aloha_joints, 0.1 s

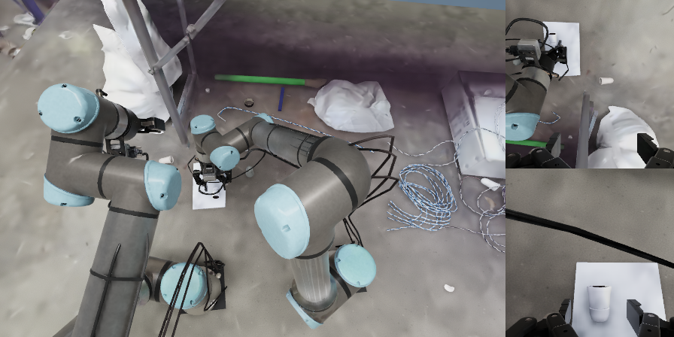R joints 120 -69 105 -113 -82 31, 354 161 53, -26 2 -96, 4 100 1, 67. L joints 72 -127 111 -103 -81 -14, 374 304 428, 50 1 -87, 1 100 1, 88. Camera -86 40 1007, 47 -3 -88, -11 -99 -2
[1.262, -2.212, 1.933, -1.797, -1.416, -0.253, 1.00, 2.092, -1.210, 1.831, -1.969, -1.424, 0.541, 0.76]

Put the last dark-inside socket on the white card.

[1.262, -2.212, 1.933, -1.797, -1.416, -0.253, 1.00, 2.148, -1.329, 2.000, -2.263, -1.569, 0.603, 0.75]
